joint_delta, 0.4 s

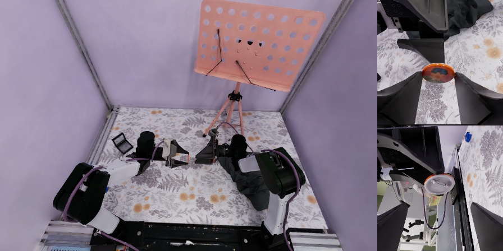R joints 18 114 47 62 -71 74, 297 -16 163, -1 100 0, 24 0 -97, 84. L joints -27 91 41 29 65 31, 290 36 170, 4 -99 -13, -97 0 -24, 42. Camera -105 18 875, 64 2 -77, 4 -100 1

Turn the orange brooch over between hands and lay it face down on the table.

L512576460762549363458
